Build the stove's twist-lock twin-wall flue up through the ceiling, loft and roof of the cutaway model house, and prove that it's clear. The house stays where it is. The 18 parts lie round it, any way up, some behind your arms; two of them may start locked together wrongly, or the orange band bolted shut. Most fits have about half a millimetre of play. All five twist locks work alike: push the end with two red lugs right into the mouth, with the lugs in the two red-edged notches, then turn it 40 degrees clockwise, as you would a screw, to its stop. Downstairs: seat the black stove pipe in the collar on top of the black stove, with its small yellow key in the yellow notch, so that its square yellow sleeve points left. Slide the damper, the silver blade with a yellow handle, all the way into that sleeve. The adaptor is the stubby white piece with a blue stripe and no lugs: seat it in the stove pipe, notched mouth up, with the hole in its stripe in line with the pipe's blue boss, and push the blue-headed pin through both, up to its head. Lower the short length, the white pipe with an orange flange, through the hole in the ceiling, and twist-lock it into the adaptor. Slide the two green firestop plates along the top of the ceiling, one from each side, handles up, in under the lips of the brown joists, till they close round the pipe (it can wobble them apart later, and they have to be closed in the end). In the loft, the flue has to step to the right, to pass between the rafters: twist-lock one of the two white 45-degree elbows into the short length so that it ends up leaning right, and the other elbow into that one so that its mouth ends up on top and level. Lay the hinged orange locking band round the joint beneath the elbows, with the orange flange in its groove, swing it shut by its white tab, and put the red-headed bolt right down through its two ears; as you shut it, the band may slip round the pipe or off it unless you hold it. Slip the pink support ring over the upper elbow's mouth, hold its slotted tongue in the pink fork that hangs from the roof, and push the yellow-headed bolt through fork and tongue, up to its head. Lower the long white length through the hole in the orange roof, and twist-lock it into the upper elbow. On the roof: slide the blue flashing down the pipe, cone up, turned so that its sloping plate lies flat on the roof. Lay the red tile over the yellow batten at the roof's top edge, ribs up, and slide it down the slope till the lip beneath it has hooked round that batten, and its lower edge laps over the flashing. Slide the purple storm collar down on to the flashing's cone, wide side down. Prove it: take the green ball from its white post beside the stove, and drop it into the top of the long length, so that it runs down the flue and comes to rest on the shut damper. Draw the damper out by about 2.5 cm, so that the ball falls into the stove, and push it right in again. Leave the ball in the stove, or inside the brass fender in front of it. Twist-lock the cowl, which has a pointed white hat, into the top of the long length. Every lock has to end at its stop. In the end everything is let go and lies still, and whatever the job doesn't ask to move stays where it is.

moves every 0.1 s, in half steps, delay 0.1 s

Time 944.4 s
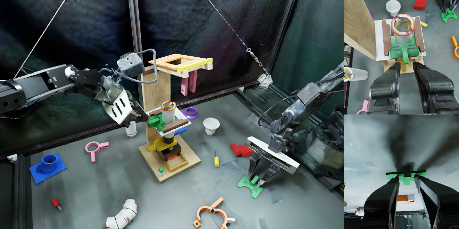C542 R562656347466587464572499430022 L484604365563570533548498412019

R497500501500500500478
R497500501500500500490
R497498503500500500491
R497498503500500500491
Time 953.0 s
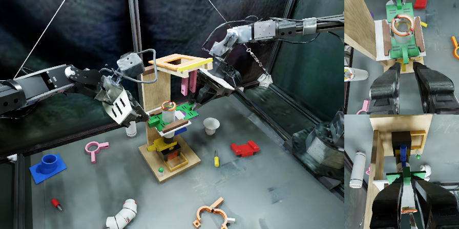C542 R514614382458587474552499414009 L484604365563570533548498412019

R491498496
R495500497
hold
hold
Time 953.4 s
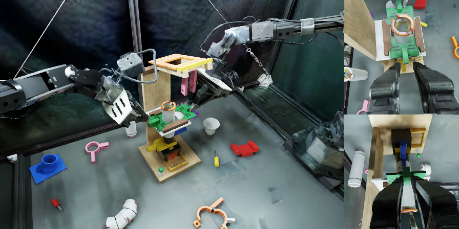C542 R513614382458587474552499414009 L484604365563570533548498412019

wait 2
R491498496
R483500490
R480500486
R482500487
R484500491
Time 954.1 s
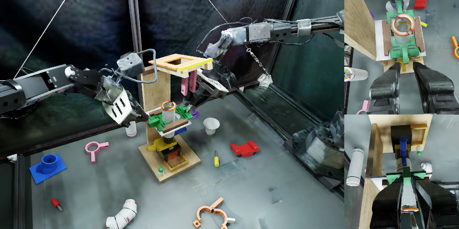C542 R510614380458587474551499414009 L484604365563570533548498412019

R486498492
R485498493
R486500492
R489500491
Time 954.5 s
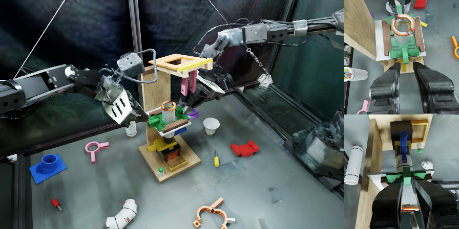C542 R507614378458587474551499414009 L484604365563570533548498412019

R493498497
hold
hold
hold
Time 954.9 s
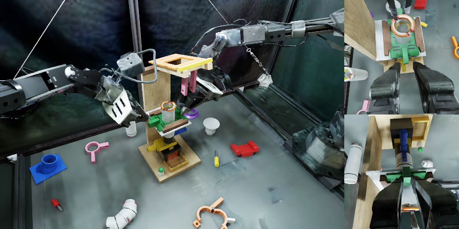C542 R506614378458587474552499414009 L484604365563570533548498412019

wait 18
R500500500501500498514
R502498501501500498512
R501500498500500500509
hold
hold
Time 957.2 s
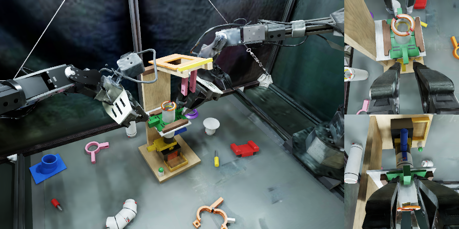C542 R506613378458587474551499414019 L484604365563570533548498412019

R503504497
hold
hold
R503502499
R503502499
R503502499
R503502499
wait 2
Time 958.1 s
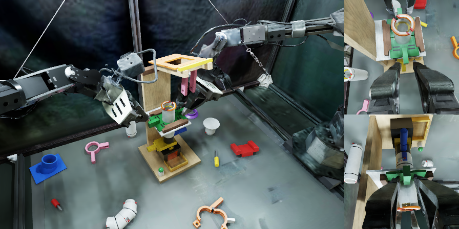C542 R506614378458587474551499414019 L484604365563570533548498412019

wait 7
R505490504 L462522516506488511540
R510480507 L423546533511474525540
R514466513 L390556542518466533529
R518456519 L376554544524466535510
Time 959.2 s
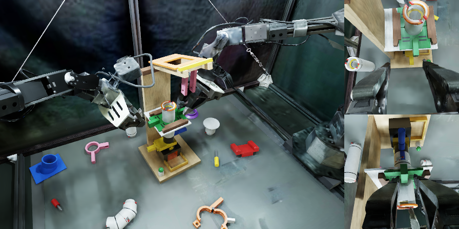C542 R508612377459587473553499415020 L475610369550575543558508419058

R516452523 L373544541532472535500
R514450522 L373536536537476535500
R504466520 L389526526541484530500
R496478518 L405520516541494525500
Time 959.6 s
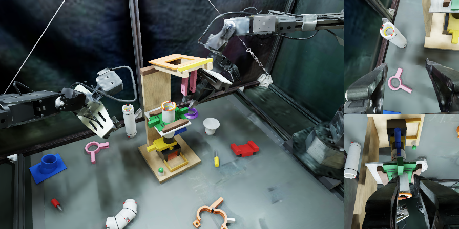C542 R512606379460587473553498415020 L454616376527571565567535434060

R493488515 L438518496537508519500
R493490515 L460520482533518515500
R494488513 L488528459525528507500
R493490515 L503530451518528504500
